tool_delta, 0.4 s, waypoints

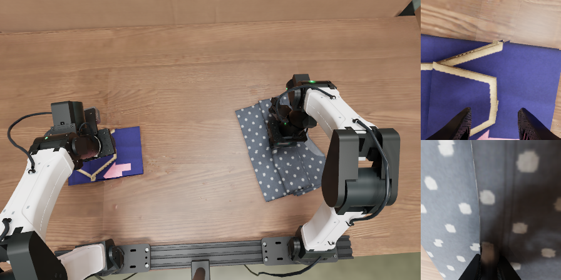R 194 798 236, -24 95 -21, 96 26 10, 12. L -291 752 225, 4 94 33, 96 -13 24, 39. Camera 828, 0 95 30, 100 0 0

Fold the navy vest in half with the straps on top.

R500500500500500500488 L492498540500500500487
